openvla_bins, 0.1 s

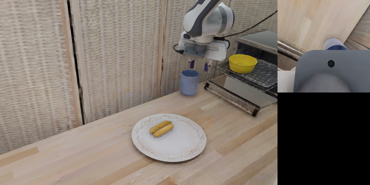R 266 -113 1039, 1 86 52, -88 -24 41, 52. Camera 566, 1 -87 -50

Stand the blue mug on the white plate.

129 128 130 128 128 128 161
